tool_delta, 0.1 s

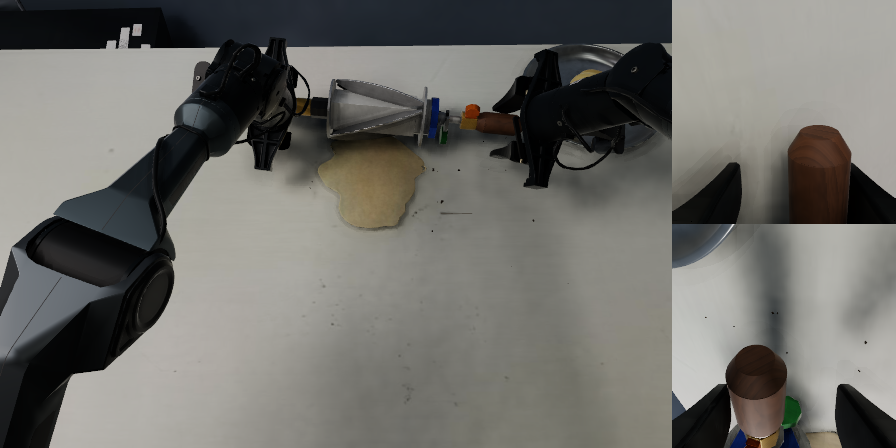R 218 591 474, -37 83 42, -12 41 -91, 54. L -79 613 520, 4 86 51, 13 -52 85, 53. Camera 640, 0 87 49, 100 0 0

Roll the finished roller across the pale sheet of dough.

R500500501500500500457 L500503499499500500458
